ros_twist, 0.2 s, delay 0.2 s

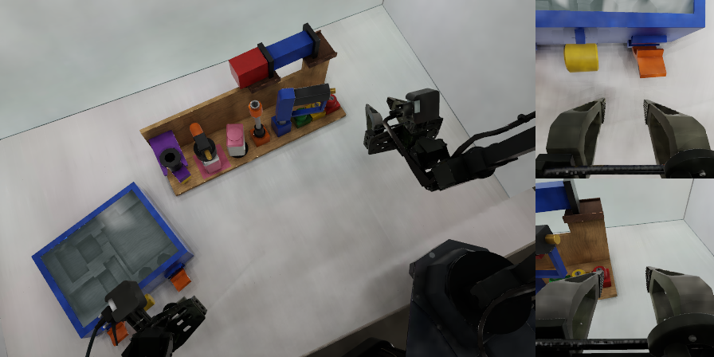R 377 -385 141, 91 -23 -35, -26 -97 -3, 43. L 239 175 48, 33 -15 -93, 11 -97 20, 42. Camera 153 15 763, 31 -17 -94, -51 -86 -1

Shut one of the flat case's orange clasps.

right_twist: {linear: {x: 0.000, y: 0.000, z: 0.000}, angular: {x: 0.00, y: 0.00, z: 0.00}}
right_gripper: {position: 0.043}
left_twist: {linear: {x: 0.012, y: -0.027, z: -0.009}, angular: {x: -0.10, y: -0.13, z: -0.01}}
left_gripper: {position: 0.042}
